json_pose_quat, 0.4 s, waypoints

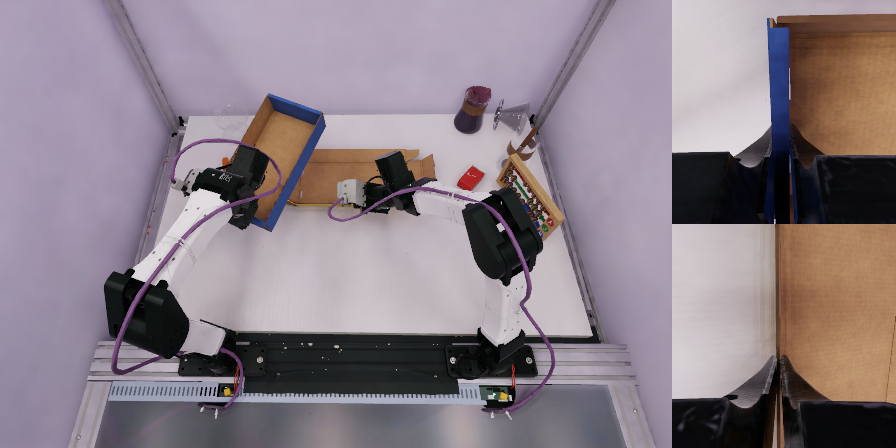R 406 -29 41, 32 63 -70, 91 -1 40, 3. L 295 266 166, 42 41 -81, 88 -42 24, 8. Camera -179 25 966, 49 2 -87, 1 -100 -2
{"right": {"position": [0.406, -0.029, 0.041], "rotation": [0.095, -0.605, -0.698, -0.373], "gripper": 0.003}, "left": {"position": [0.295, 0.266, 0.166], "rotation": [0.054, -0.786, -0.537, -0.301], "gripper": 0.008}}

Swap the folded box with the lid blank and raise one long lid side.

{"right": {"position": [0.320, -0.032, 0.042], "rotation": [0.124, -0.630, -0.696, -0.321], "gripper": 0.000}, "left": {"position": [0.295, 0.266, 0.167], "gripper": 0.000}}
